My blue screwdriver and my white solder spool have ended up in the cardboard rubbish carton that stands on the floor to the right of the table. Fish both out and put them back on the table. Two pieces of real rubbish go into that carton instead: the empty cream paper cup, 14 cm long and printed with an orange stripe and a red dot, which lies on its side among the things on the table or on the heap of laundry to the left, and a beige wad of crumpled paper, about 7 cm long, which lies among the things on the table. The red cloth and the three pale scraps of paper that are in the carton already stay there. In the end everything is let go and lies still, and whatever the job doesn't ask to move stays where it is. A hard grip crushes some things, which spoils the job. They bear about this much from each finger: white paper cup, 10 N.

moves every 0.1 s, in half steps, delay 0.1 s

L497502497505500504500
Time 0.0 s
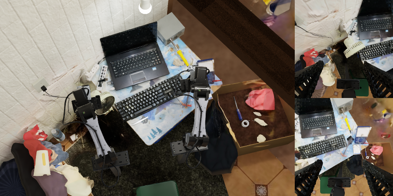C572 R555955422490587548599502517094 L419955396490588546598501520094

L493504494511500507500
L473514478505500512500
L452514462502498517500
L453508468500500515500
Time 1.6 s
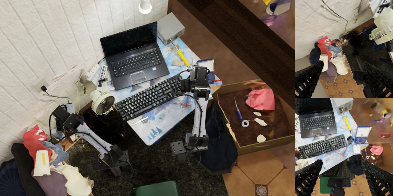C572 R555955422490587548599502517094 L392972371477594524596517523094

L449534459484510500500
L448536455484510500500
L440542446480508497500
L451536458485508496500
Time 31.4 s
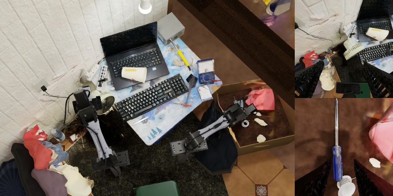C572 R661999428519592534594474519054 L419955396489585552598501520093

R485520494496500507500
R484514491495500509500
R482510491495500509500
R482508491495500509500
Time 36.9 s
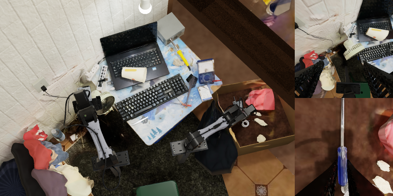C572 R658999428514593534595478520022 L419955396489585552598501520093

R500510494497502497494
R523472506500502492494
R545432518503504488504
R543388516501506488500
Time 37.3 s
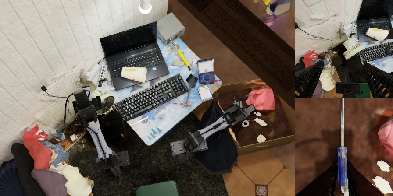C572 R658999427514593534596478520022 L419955396489585552598501520093

R546344521501508488500
R564350532503508482500
R586372549509508475500
R566368531506512479500
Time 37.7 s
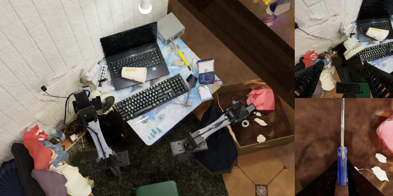C572 R657999426512594531596481520022 L419955396489585552598501520093

R527358499499516489500
R507336475494518492500
R537352500500516485500
R544348498501516482500
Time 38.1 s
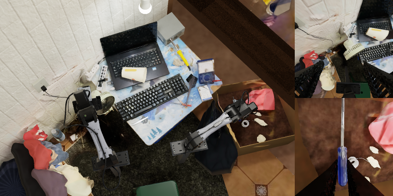C572 R651999421510596525597486517022 L419955396489585552598501520093

R528356474498518485500
R496354441492520492500
R498348433492520492500
R505342429491522487500
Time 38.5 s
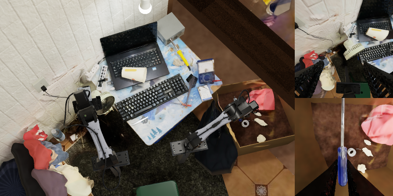C572 R647999413510597521598487513022 L419955396489585552598501520093

R503344428491522487500
R492350423488520491500
R482358421487520494500
R475362416486520496500
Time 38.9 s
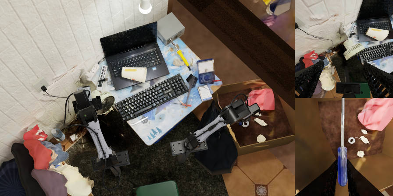C572 R643999401512598515599487506022 L419955396489585552598501520093

R463364415484520498500
R452366418484520500500
R437370427483522502500
R423372431482522503500
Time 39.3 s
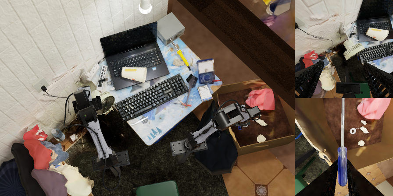C572 R635999390512599509599488500022 L419955396489585552598501520093

R408380442482522505500
R396386449482524505500
R382396461482524505500
R370402475482522505500
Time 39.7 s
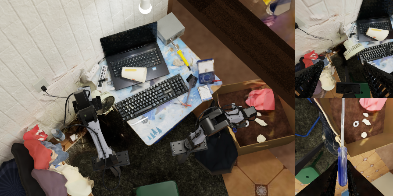C572 R622999383510600502599491492022 L419955396489585552598501520093

R380418486482522503500
R394432485483522502500
R407444485484524500500
R432460481486522498500
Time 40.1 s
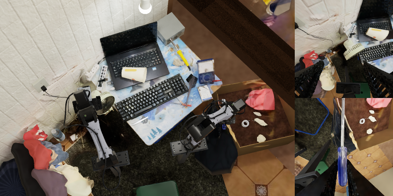C572 R604999385506600497599494488022 L419955396489585552598501520093

R434460484489520495500
R431456487489520493500
R421450493490518491500
R441458490492518492500
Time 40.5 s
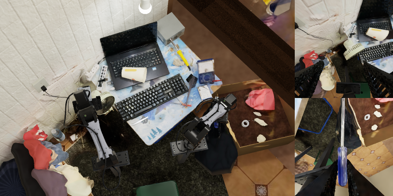C572 R592999387505600493599494485022 L419955396489585552598501520093

R444460487492520490500
R439458489494522486500
R426452496497520482500
R446458491498520483500
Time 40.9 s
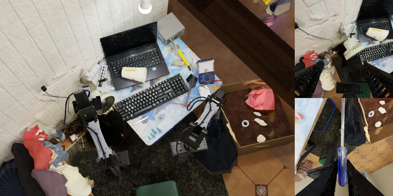C572 R580999388505599489598493483022 L419955396489585552598501520093

R449462488499524481500
R445464489501524480500
R431464494504522478500
R453466491506522479500
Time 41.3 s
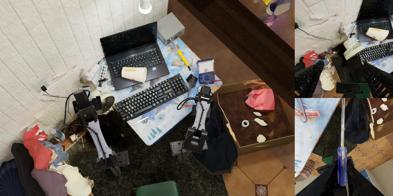C572 R568999388509599486598489481022 L419955396489585552598501520093

R455472490508526477500
R451476491513526477500
R436480493515522475500
R457480492516524480500
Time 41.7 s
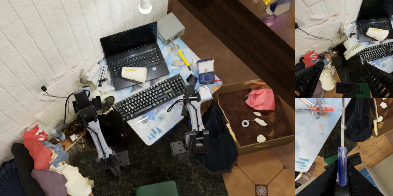C572 R556999387514598486596483479022 L419955396489585552598501520093

R459486491518526478500
R453492491520526479500
R438496491523522477500
R458496495520524481500
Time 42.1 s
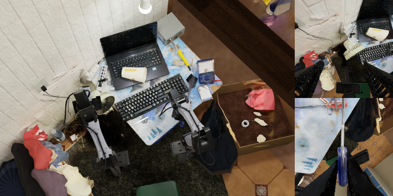C572 R544999384520597490594478476022 L419955396489585552598501520093

R458500503523526484500
R448502509529526485500
R431506510533520486500
R441500519534518491500
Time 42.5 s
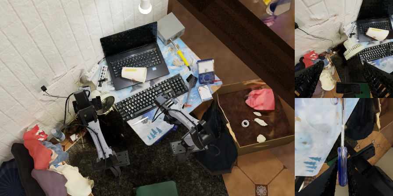C572 R536999380529595491591470471022 L419955396489585552598501520093

R437500524536520496500
R429502526536520497500
R416508520536516496500
R432502523534516499500
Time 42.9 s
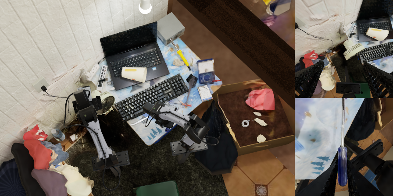C572 R525999379533594497588468465022 L419955396489585552598501520093

R433508523533516501500
R432514521533516501500
R424522519532512498500
R437514518529510502500
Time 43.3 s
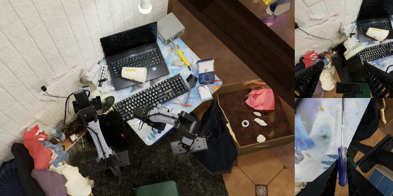C572 R516999378537593502585467459022 L419955396489585552598501520093

R454516523528510505500
R466516524526508505500
R473518524522506502500
R476518520518504501500
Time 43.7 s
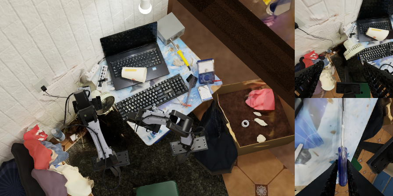C572 R511999378536593505584470454022 L419955396489585552598501520093

R480512521518502503500
R482506520518502503500
R485504519518500501500
R487506517516500500500
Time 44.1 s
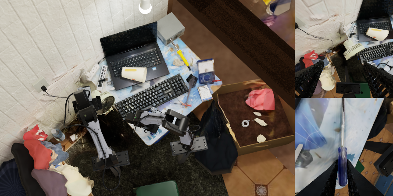C572 R508999379536593506583471453022 L419955396489585552598501520093

R488506515516500500500
R486508515514500502500
R486504515514500502500
R488500515512500503500
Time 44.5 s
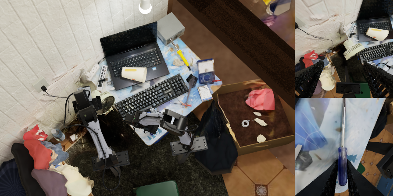C572 R508999379538592508583470452022 L419955396489585552598501520093

R488498513512500503500
R488498513512500503500
R488498515512500503500
R488498513512500503500
R488498515512500503500
R488498513512500503500
R488498515512500503500
R488498515512500503500
R488498513512500503500
R488498513512500503500
R488498515512500503500
R488498513512500503525
R488498513512500503525
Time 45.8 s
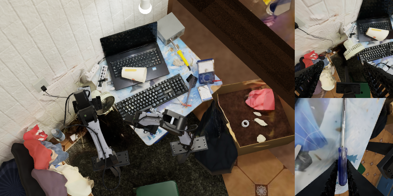C572 R509999378539592507582469453030 L419955396489585552598501520093

R483500516513500506516
R473504524515500512500
R470506525515500512500
R470506525515500512500
R471478523517502513500
R468452525517504515500
R476418541522516518500
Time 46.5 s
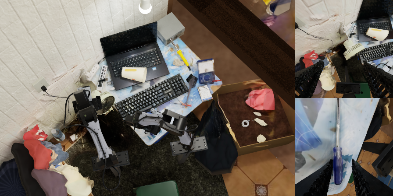C572 R510999378541591507582467453045 L419955396489585552598501520093

R488384557525528521500
R517392575523532515500
R539416585517532507500
R550446588513528497500
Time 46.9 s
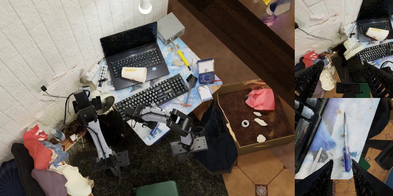C572 R506999387529595507577481439045 L419955396489585552598501520093

R540460565512516495500
R535458570512512495500
R535460576512512495500
R538460589513514497500
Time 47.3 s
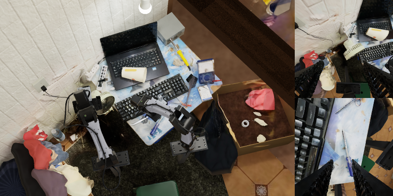C572 R511999397528596505569483429045 L419955396489585552598501520093

R538468573512510495500
R537470570510510492500
R535468576512510493500
R537464591514514494500
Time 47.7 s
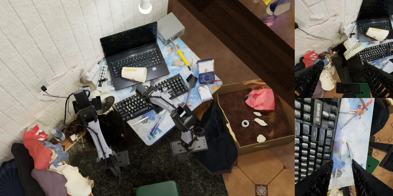C572 R515999408527596504561486422045 L419955396489585552598501520093

R538468573512512493500
R537468570512512493500
R538468573513512491500
R540464588515516492500
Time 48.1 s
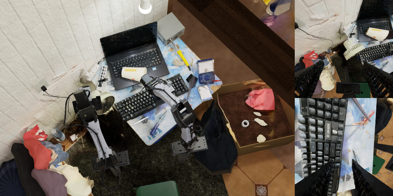C572 R518999420525597504554490416045 L419955396489585552598501520093

R539468569513512491500
R542468567513512491500
R541468569513514491500
R543464586515518492500
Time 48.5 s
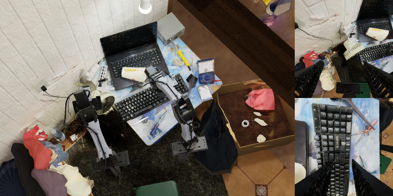C572 R522999431524597506545494411045 L419955396489585552598501520093

R541468569513514491500
R544470566513514489500
R544472568513516489500
R545472585517518490500
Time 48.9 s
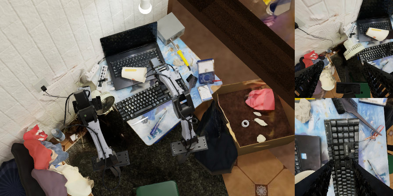C572 R526999442523597508537498407045 L419955396489585552598501520093

R542474567515516490500
R544478566515518490511
R542478572517520490511
R545480587521524491506
